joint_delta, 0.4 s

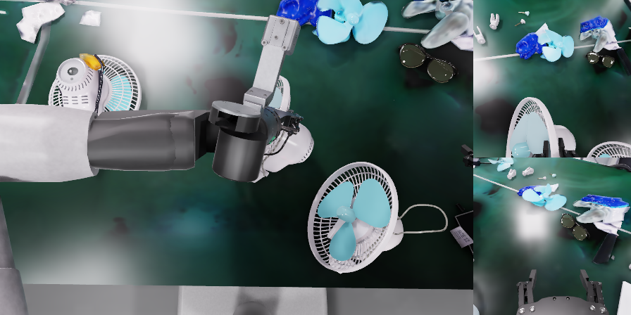R joints -22 24 47 -110 0 34 68, 371 -425 162, 76 30 -57, 38 -93 1, 70. L joints -86 23 99 -110 -138 11 63, 421 -59 185, 46 -29 -84, -34 -93 14, 16. Camera 147 -4 851, 27 4 -96, 1 -100 -4

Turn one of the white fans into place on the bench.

L532492454541506536477484
